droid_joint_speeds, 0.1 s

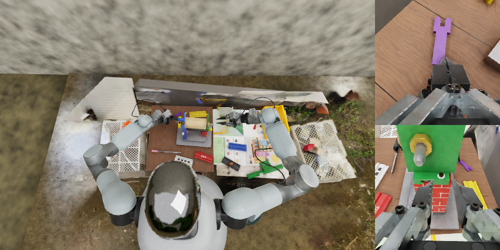R joints -10 25 -31 78 46 5 -70, 475 -205 236, 7 86 -50, 100 -7 2, 23. L joints 12 -50 47 -71 -48 18 18, 584 83 12, 42 -56 -72, -80 -59 -1, 0. Camera 63 -34 1337, 33 1 -94, 3 -100 0

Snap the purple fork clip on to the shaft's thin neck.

[0.00, 0.00, 0.00, 0.00, 0.00, 0.00, 0.00, 0.74, -0.01, 0.00, 0.00, 0.01, 0.01, -0.01, 0.00, 1.00]
